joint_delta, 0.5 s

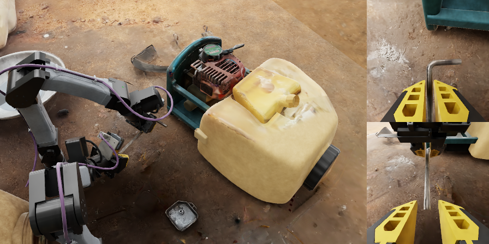R joints 74 94 33 14 41 34, 201 93 62, 77 32 -55, 38 -92 1, 34. L joints -18 93 57 -36 -15 -38, 334 149 70, 36 17 -92, 38 -92 -2, 10. Camera 97 -489 986, 31 51 -80, 86 -52 0

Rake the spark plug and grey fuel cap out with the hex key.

R487513508514496488501 L500496500502501504490
